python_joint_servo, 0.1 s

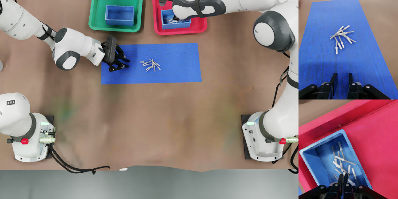R joints 19 40 16 -99 -14 136 -28, 547 -153 42, -2 0 -100, 94 -33 -2, 5. L joints 16 51 -42 -144 46 196 40, 313 104 17, -7 -69 -72, -99 11 0, 24. Camera -158 -23 1257, 23 1 -97, 0 -100 -1
right.servo_j([0.336, 0.705, 0.280, -1.732, -0.238, 2.379, -0.490])
right.gripper.move(0.005)
left.servo_j([0.278, 0.892, -0.736, -2.509, 0.804, 3.424, 0.695])
left.gripper.move(0.024)

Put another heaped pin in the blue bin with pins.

right.servo_j([0.338, 0.703, 0.278, -1.740, -0.253, 2.398, -0.493])
right.gripper.move(0.000)
left.servo_j([0.277, 0.896, -0.734, -2.505, 0.802, 3.418, 0.693])
